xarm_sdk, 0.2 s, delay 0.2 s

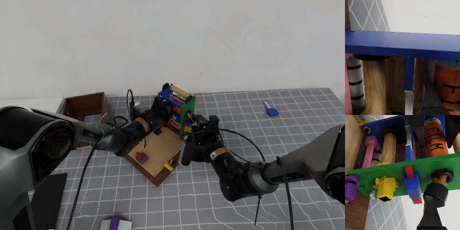R 379 -24 136, 93 30 -18, 25 -21 94, 37. L 455 51 132, 74 -65 -19, 14 -12 98, 28. Camera 11 38 597, 66 2 -75, 0 -100 -3
right.set_servo_cartesian([379.0, -24.1, 136.0, 101.0, -15.7, 105.0])
right.set_gripper_position(314)
left.set_servo_cartesian([455.2, 51.1, 132.3, 100.7, 0.0, 48.7])
left.set_gripper_position(236)

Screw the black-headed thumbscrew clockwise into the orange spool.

right.set_servo_cartesian([379.8, -24.9, 137.9, 99.7, -15.0, 105.0])
right.set_gripper_position(308)
left.set_servo_cartesian([455.2, 51.1, 132.5, 100.7, 0.1, 48.7])
left.set_gripper_position(0)
